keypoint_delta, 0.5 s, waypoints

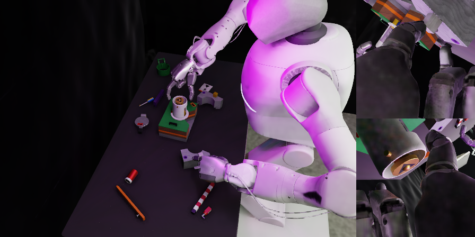R 9 836 926, -2 87 -49, 100 1 -4, 81, tips -61 -47 202, -59 -143 201, -28 -77 98, -6 -78 91, 12 -85 82. L 98 907 641, -14 72 68, -98 0 -20, 31, tips -48 77 196, -47 117 196, -26 79 99, -6 81 93, 13 87 83. Camera 994, 0 72 69, 100 0 0

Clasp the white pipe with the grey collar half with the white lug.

R500500500495500500504500500i500500500 L494522533491496502500496505
